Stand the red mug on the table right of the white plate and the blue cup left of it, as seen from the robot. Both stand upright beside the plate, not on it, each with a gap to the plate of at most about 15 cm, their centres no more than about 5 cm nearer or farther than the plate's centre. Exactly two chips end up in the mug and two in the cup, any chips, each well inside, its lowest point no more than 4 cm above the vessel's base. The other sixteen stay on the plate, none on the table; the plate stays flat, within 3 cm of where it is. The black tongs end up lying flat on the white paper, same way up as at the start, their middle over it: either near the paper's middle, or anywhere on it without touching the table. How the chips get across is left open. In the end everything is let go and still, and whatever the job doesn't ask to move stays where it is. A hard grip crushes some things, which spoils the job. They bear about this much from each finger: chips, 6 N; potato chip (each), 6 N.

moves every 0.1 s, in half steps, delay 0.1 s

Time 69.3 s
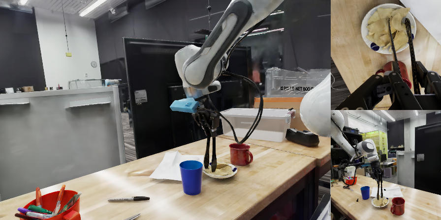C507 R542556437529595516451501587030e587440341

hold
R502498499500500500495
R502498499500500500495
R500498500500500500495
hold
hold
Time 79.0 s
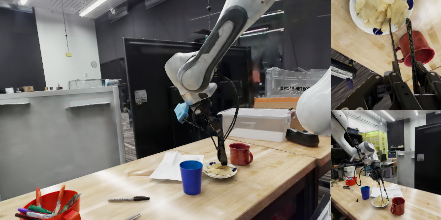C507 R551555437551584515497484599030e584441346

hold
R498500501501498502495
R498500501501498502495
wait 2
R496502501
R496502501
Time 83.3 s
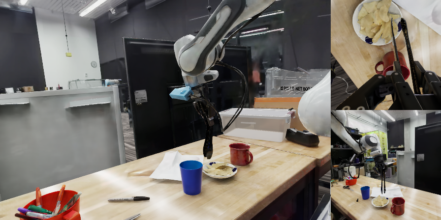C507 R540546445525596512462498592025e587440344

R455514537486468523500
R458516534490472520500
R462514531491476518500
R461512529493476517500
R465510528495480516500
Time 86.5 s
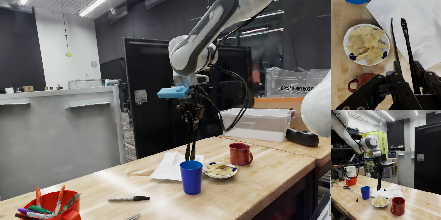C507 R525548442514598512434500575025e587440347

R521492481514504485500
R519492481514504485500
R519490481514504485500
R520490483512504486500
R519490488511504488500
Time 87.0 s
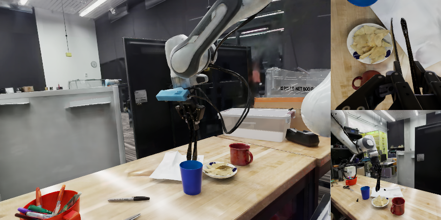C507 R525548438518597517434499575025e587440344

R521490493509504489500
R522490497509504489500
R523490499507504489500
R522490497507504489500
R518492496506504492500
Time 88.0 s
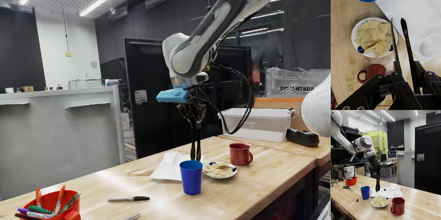C507 R527547436524595521436499577025e587440340

R499502504
hold
R496502501
R496502501
R496502501
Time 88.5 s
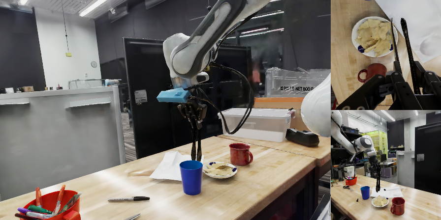C507 R528547437524595520436500577025e587440340

R496502501
R496502501
R496502501
R496502501
R496502501
R496502501
R496500501
R496500501
R497498503
R497498503
R513498483
R530500463
R550500440
R567498420
R569494415
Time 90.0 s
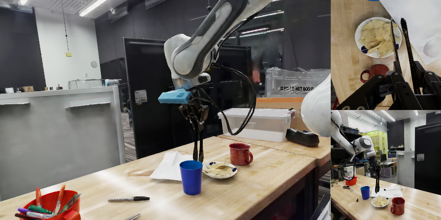C507 R531548433525595519436502577025e588440336

R567490415
R562490424
R556492432
R548496440
R542498447
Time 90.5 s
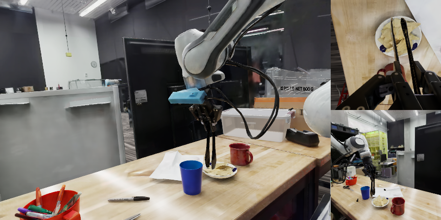C507 R540547423525595520436501576025e592442322

R530498457
R526500462
R523500465
R523500465
R522500464
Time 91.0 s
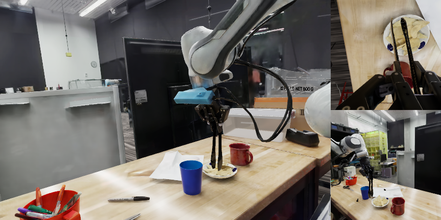C507 R544547419525594521435500576025e595444315

R522500464
R520500464
R517500467
R514500472
R511500475
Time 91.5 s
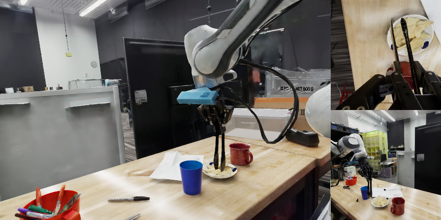C507 R545547417525594522435500576025e597445312

R510500478
R508500479
R507500481
R506500486
R504500492
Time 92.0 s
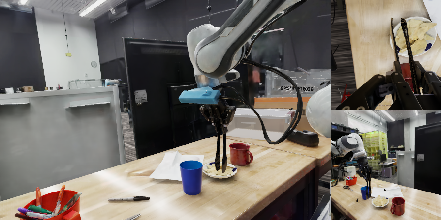C507 R546547414524595520436500577025e599445310

hold
hold
hold
hold
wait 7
R497500503
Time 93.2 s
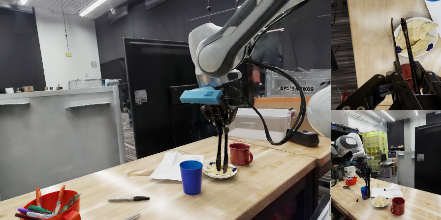C507 R547547414523595520436500577025e600446309

R497498503
R497496505
R497496505
R499498503
hold
hold
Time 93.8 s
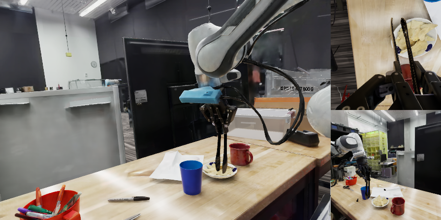C507 R546547414523595520436500576025e600446309

hold
R525502500494500508500
R547504497488500514500
R563508494483500520500
R567510487484498522500
R559510481486498521500
R547508477489498518500
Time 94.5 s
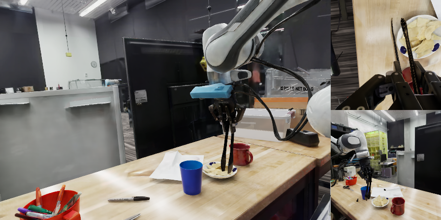C507 R554548416515598511437501577025e602446310

R534506476492498515500
R526506477494496513500
R522506476495496510500
R520506477494498508500
R520506477494498508500
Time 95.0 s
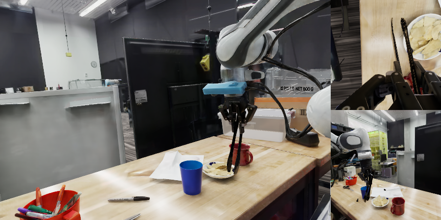C507 R561549415507600505436500577025e606447308

R519506479494498508500
R515506481496498508500
R511504482497498505500
R507504481
R503504482
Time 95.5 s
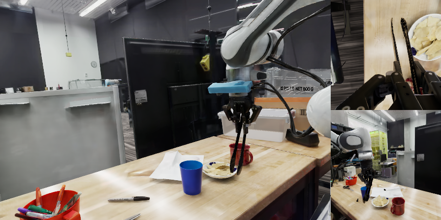C507 R564549414504600503436500577025e607447307

R501502483
R501502483
R501502483
R501502485
R500502487
R499500492
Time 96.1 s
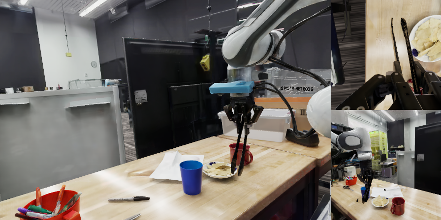C507 R564550413503600502436500577025e608448306

R496500495
R496500499
hold
hold
hold
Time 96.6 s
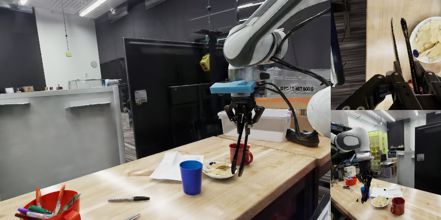C507 R564550412503600503435500576025e608449304

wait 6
R499498503
R499498504
R499496503
R499498503
hold
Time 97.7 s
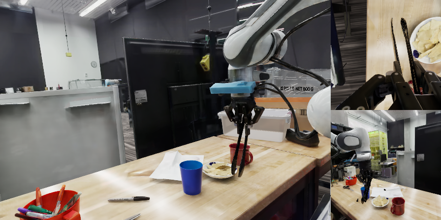C507 R564550412503600502435500576025e608449305

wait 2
R502500508503490503500
R502500514506480506500
R505498523512466511500
R510500530515456514500
R514504531518450515500
R516506531519448515500
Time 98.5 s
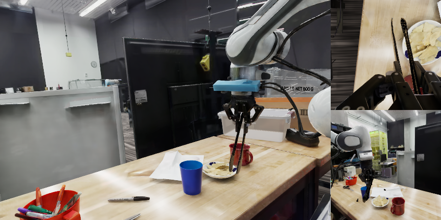C507 R564549416495600506424492564025e611449306

R517506528521446512500
R515504527523446512500
R515502527525446511500
R515502527525446513500
R514500525523446514500
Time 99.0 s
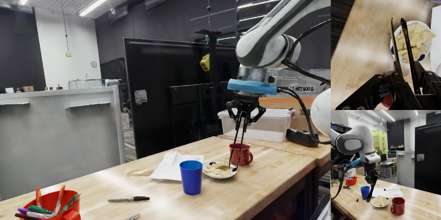C507 R565549422483598511411480540025e617449308

R512500525523444514500
R510500526523444514500
R509500529525444513500
R507500529525446513500
R506500532525446511500
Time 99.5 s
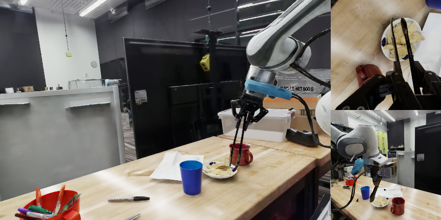C507 R567549427469594513406467509025e625450312

R507498534523446512500
R505496536523446512500
R506496540523446512500
R505496541523446512500
R503496541523446514500
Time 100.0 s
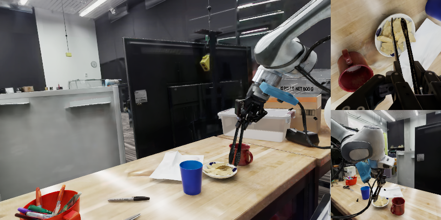C507 R569549432454588511413459473025e634452320

R502496539521446514500
R501496537521446514505
R501496535519444515505
R500498534518444515500
R498502534518444515500
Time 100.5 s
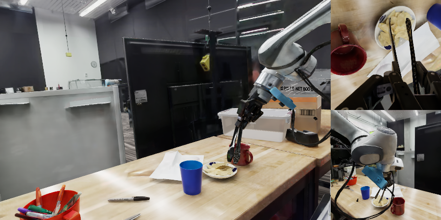C507 R570550438445584506428457446030e641453329

R498504534518444515500
R498504532518448515500
R498502526514460512500
R497500522512464511500
R495498518512466511500
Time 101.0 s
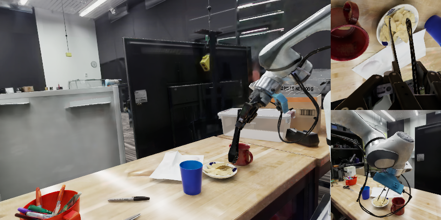C507 R571552444438579496451458424030e646456342

R497500518512466511500
R497500516512472511500
R497500516509472510500
R496500514510470512500
R497496509509476508500
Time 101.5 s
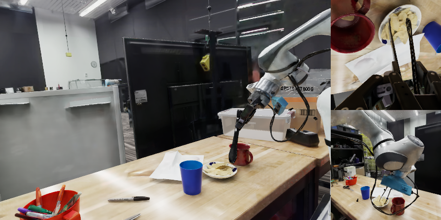C507 R571553447436576490465459415030e648457348

R496494508506484506500
R496492501506488504500
R496494499506490504500
R497496497506492504500
R497496497504492505500
